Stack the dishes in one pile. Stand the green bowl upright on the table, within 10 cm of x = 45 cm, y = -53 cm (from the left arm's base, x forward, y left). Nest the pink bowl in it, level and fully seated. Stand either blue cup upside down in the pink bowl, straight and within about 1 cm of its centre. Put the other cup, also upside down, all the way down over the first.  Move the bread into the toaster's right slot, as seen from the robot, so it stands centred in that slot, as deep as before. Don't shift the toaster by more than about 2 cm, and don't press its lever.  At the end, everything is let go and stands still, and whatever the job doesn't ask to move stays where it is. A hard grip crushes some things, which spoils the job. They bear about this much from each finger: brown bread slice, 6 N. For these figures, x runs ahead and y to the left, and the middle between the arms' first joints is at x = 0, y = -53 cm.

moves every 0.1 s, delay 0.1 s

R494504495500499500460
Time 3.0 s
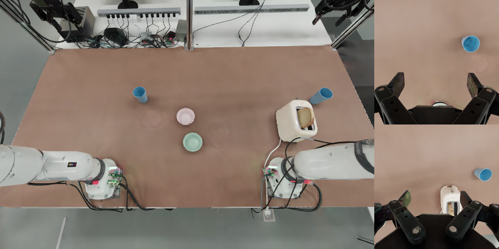C570 R645612404502600500599498488085e638566287 L379609392497600502600503495085e375564275

R488509491500499501460
R479516483500498501460
R471521476500498502468
R469520472501498502483
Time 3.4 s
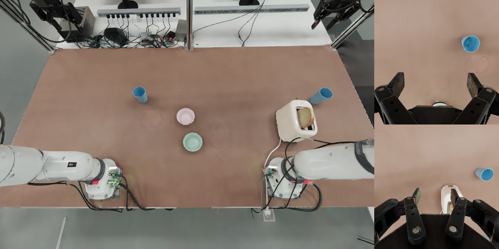C570 R643615403502600499599498490049e638565286 L379609392497600502600503495085e375564275

R467520467501499503493
R465521464502499504500
R464522462502499504500
R473517469502500504500
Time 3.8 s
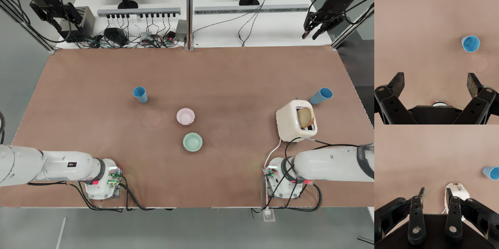C570 R634621397501600498600499494037e637564279 L379609392497600502600503495085e375564275

R472517468502500504500
R470518468501500504500
R466521466501499504500
R472517472502500503500
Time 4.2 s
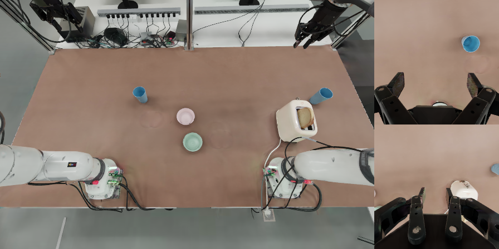C570 R626626389499600498600501496037e636563271 L379609392497600502600503495085e375564275

R471517471502500503500
R470517470502500504500
R466520467502500504500
R474515472502500503500
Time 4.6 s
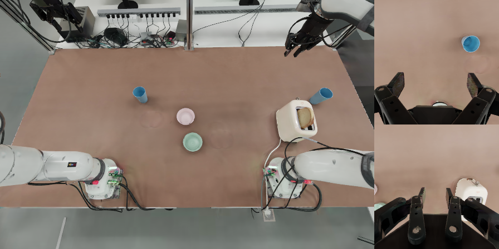C570 R617632383497600498600503499037e636562266 L379609392497600502600503495085e375564275

R473516471502500503500
R471516470502500504500
R467519467501500504500
R474514472501500504500
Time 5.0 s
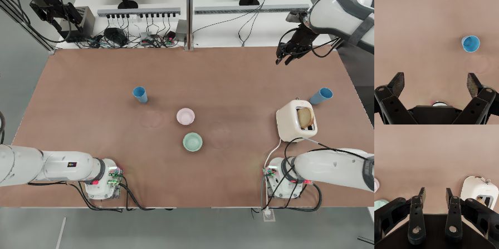C570 R609638376495600497600505501037e635562260 L379609392497600502600503495085e375564275

R474515471502500503500
R472516471502500504500
R468518468502500504500
R475514473502501503500
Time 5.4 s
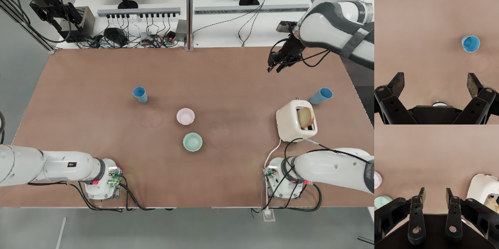C570 R601643370493600497600507504037e635563256 L379609392497600502600503495085e375564275

R474514472502500503500
R473515471502500504500
R468518468502500504500
R476514473502501504500
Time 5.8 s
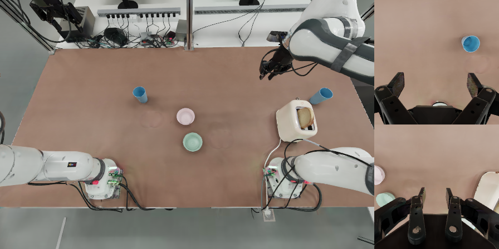C570 R593648363492600496599509507037e636563252 L379609392497600502600503495085e375564275

R475514472502501503500
R474515471502500504500
R470518469501500504500
R477513474502500503500
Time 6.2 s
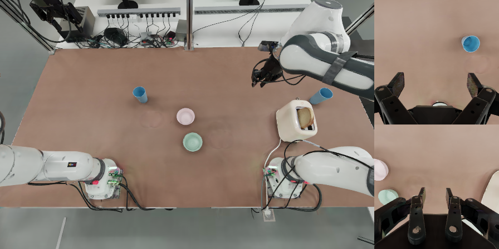C570 R584654357490599496599511509037e636563250 L379609392497600502600503495085e375564275

R476514474502500503500
R474515473502500504500
R470518470501500504500
R478513475501501503500
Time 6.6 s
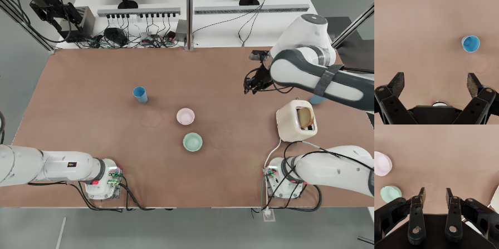C570 R576660350488599496598513512037e636564248 L379609392497600502600503495085e375564275

R478514474502501503500
R476515474502501504500
R471518470502500504500
R479514475501501503500
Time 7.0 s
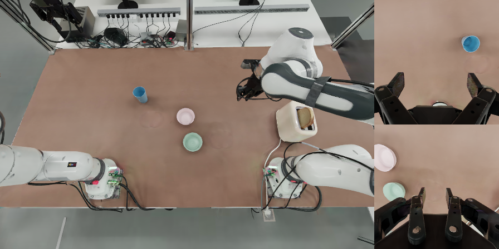C570 R568665344486599495598515514037e636564247 L379609392497600502600503495085e375564275

R478515475501500503500
R476516475501500504500
R471520473501500504500
R477516478501501503500
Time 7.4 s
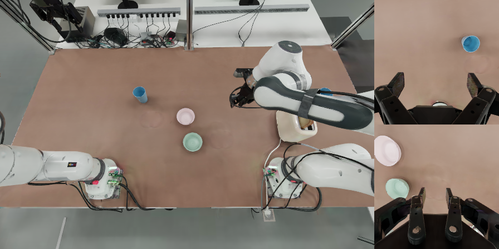C570 R561670337484599495597517517037e636564247 L379609392497600502600503495085e375564275

R476518478500500503500
R473521478500500503500
R469525476499500504500
R475521481499500503500
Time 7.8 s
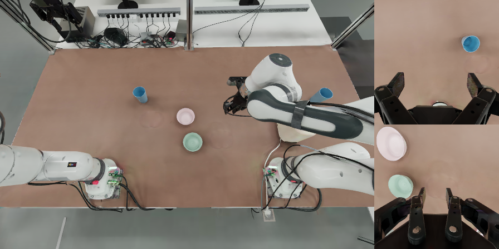C570 R554676330482598496596518519037e635564247 L379609392497600502600503495085e375564275

R475522481499500503500
R473523480499500503500
R469526477499500503500
R476521481
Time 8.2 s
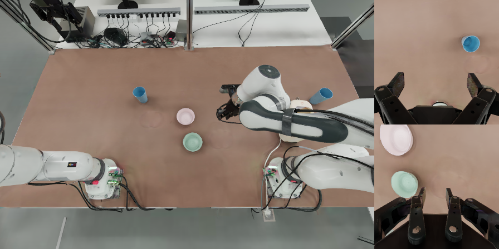C570 R546682325480598495596520522037e633563251 L379609392497600502600503495085e375564275

R475523480499500503500
R474525480499500503500
R471529478499500504500
R477524482499501503500
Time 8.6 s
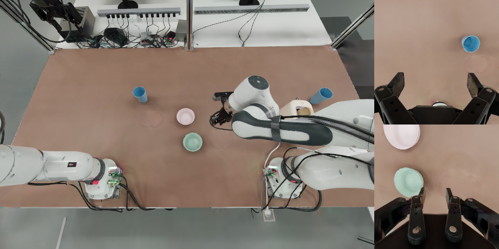C570 R539689319479598494595522524037e629563256 L379609392497600502600503495085e375564275

R477527482499500503500
R477529483
R474532481499500503500
R479526484
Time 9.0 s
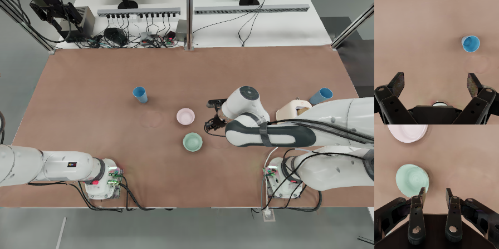C570 R532697314477597494593524526037e624563263 L379609392497600502600503495085e375564275

R481526487498500502500
R483524491
R483522494499500502500
R483520494
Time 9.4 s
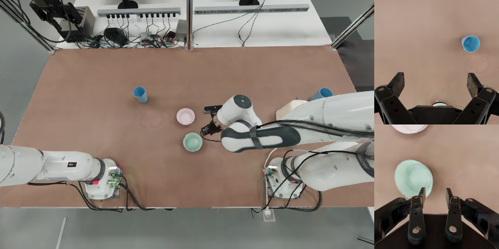C570 R528705310475597492593526527037e619565271 L379609392497600502600503495085e375564275

R484518495
R487512496
R489510498
R491508499
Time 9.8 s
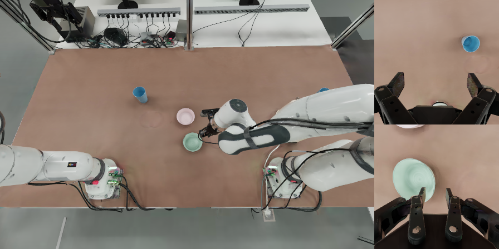C570 R525711308474596492592527527037e615567277 L379609392497600502600503495085e375564275

R491508500
R492508499
R492509499
R493508500
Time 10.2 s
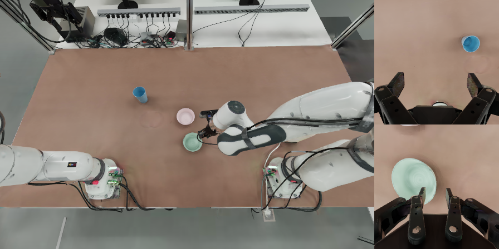C570 R524713308474596491592527527037e613568280 L379609392497600502600503495085e375564275

R494505501
R495503502
R495501503
R495500503
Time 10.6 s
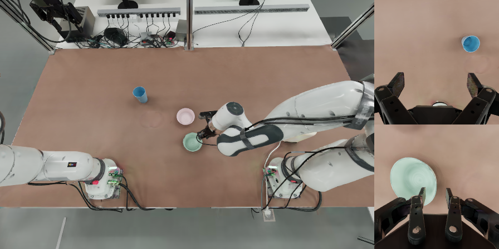C570 R523715307474596491592527527037e612569282 L379609392497600502600503495085e375564275

R496499502
R497500501
R498500501
hold
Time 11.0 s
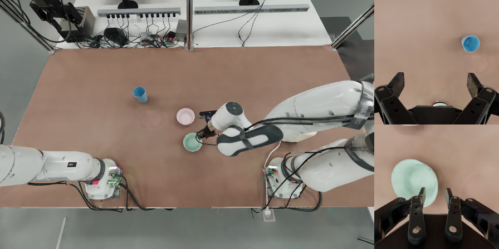C570 R522715308474596492592527527037e611569282 L379609392497600502600503495085e375564275

hold
hold
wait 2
R499505499
R497509499
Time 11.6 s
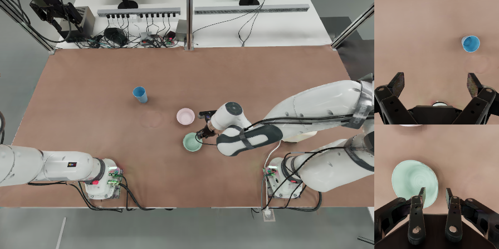C570 R522715308474596492593527527037e611569283 L379609392497600502600503495085e375564275

R496515498
R495518498
R494520498
R494520498
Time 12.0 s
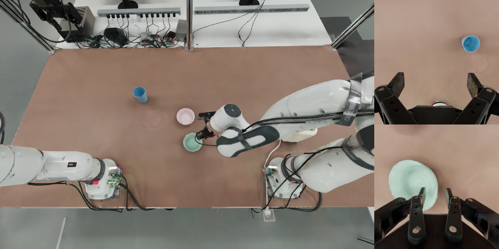C570 R521719307474596493593527527037e608571285 L379609392497600502600503495085e375564275

R494519499
R494517499
R495511499
R497506500
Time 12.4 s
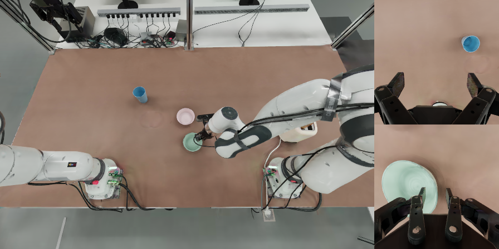C570 R520724307474596492593527527037e604574289 L379609392497600502600503495085e375564275

R498501500
hold
R500498500500500501463
R501498500500500501463
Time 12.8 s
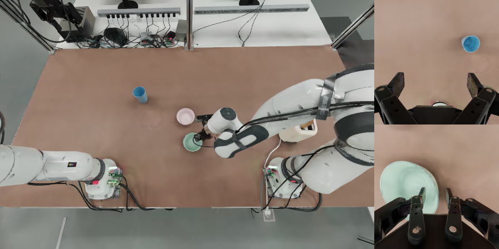C570 R519726307474596492593527526037e603575290 L379609392497600502600503495085e375564275

R501498500500500500464
R502499499500499500479
R502499499500499500494
R502499499
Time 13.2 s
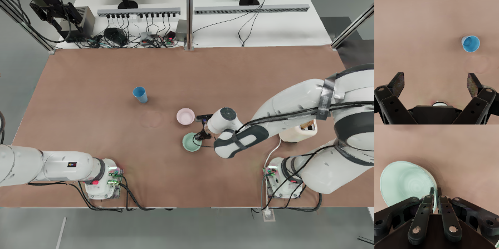C570 R519725307474596492592528527004e603575290 L379609392497600502600503495085e375564275

R502499500
R502499500
R503499500
R503499500
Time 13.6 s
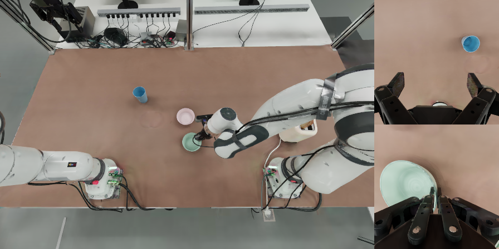C570 R519725307474596492592528527004e603575290 L379609392497600502600503495085e375564275

R503500500
R503500500
R502492499
R502484499
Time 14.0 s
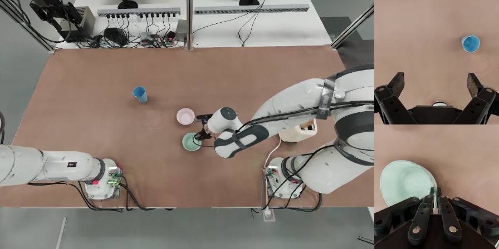C570 R519725307473596492592528527004e604575290 L379609392497600502600503495085e375564275

R502467504
R502451510
R503442526
R502438540
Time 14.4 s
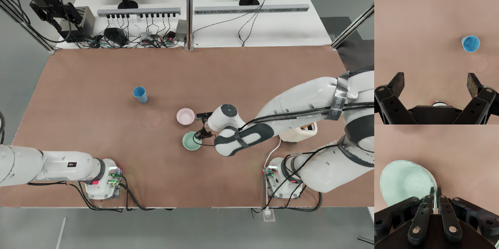C570 R519719309474596491592527528004e607572288 L379609392497600502600503495085e375564275

R500448547
R497460547
R494472545
R493481545
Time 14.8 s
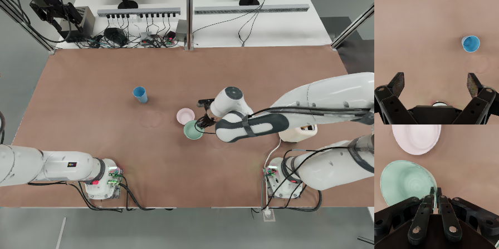C570 R521705322475597493592526528004e615567281 L379609392497600502600503495085e375564275

R492486547
R492489548
R490493550
R490497552
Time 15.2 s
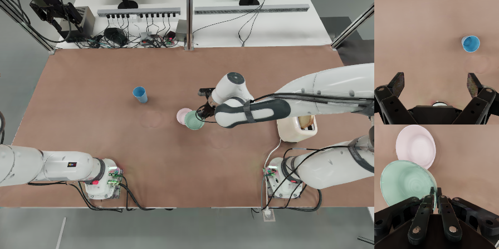C570 R522699335474596493592527527004e616568284 L379609392497600502600503495085e375564275

R489500553
R489503554
R490505555
R490506555
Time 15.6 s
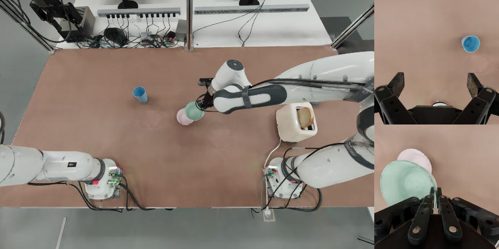C570 R522698349474596493592527527004e615570290 L379609392497600502600503495085e375564275

R490509555
R490511555
R490512555
R491516554
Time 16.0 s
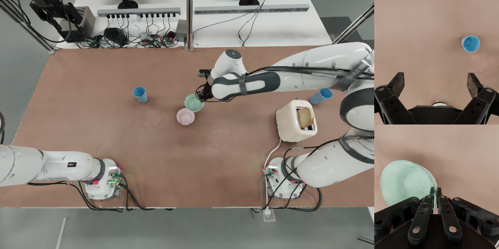C570 R522699363474596493592527527004e614575299 L379609392497600502600503495085e375564275

R491520554
R492522553
R492529550
R492535546
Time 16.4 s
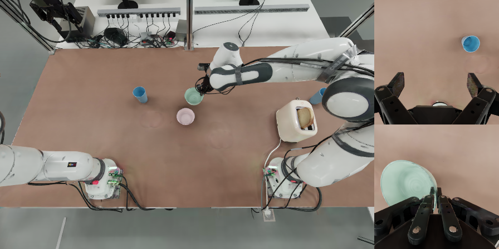C570 R522703377473596492592528527004e612581308 L379609392497600502600503495085e375564275

R492537542
R492530531
R492529523
R493527516
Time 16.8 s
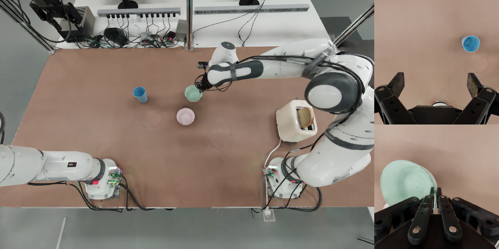C570 R522712387473596492592528526004e609589317 L379609392497600502600503495085e375564275

R494526513
R494524512
R494522512
R494517511
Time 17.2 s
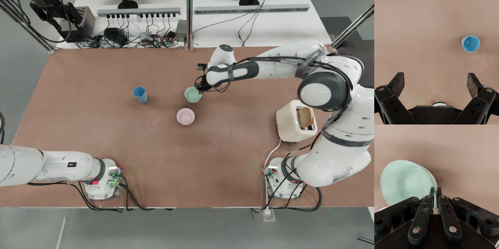C570 R521718388473596490592528526004e608593320 L379609392497600502600503495085e375564275

R494516511
R494515510
R494516510
R495517509
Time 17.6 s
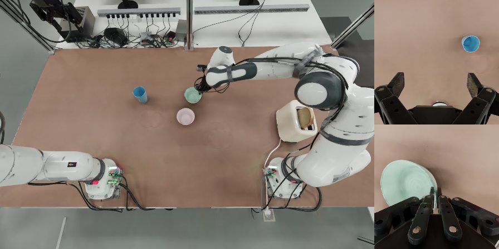C570 R521721389473596490592529526004e608595321 L379609392497600502600503495085e375564275

R495518509
R494516509
R494513509
R494510509
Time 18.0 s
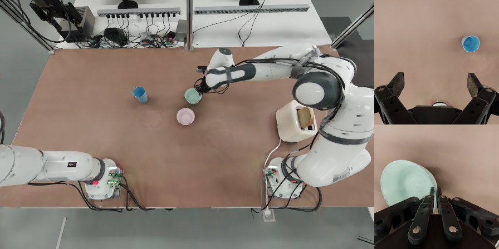C570 R521723389473596490592529526004e607596322 L379609392497600502600503495085e375564275

R494508509
R494507508
R495507507
R496506504
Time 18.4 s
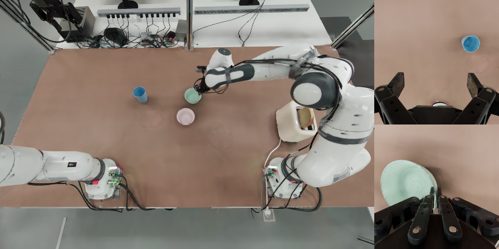C570 R521724390473596491592528527004e606597323 L379609392497600502600503495085e375564275

R498504503
hold
hold
hold
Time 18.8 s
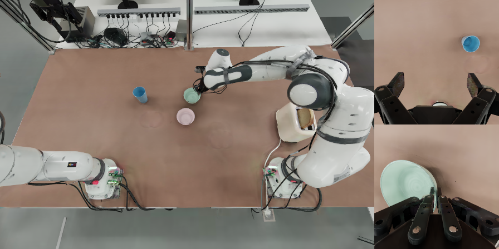C570 R519725391474596492592528528004e605598323 L379609392497600502600503495085e375564275

hold
hold
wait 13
R502500499500500500527
R502500499500500500527
